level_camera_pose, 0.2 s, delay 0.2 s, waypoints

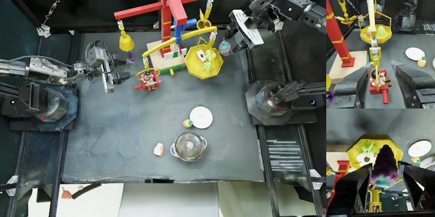R 244 627 434, -31 94 -13, 37 -1 -93, 43. L -112 610 336, 93 25 26, 27 0 -96, 32. Camera 828, 0 96 29, 100 0 0
R561657358469594487537499407043 L472652334593525526527500404032

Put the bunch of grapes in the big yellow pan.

R561657361468594487537500407000 L472652334593525526526501403032
